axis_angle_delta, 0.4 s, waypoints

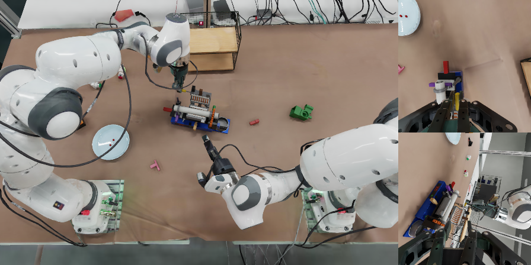R 201 17 229, 88 39 -27, 16 28 95, 35. L 470 135 170, -19 7 -98, 95 -26 -20, 10. Camera -57 34 1055, 33 2 -94, -1 -100 -2

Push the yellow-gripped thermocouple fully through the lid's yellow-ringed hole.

right position: 0.0 0.0 0.0; rotation: -0.31 -0.62 0.72 0.1; gripper: 3.5
left position: -0.1 -0.9 0.0; rotation: -0.88 0.40 -0.24 0.3; gripper: 0.0
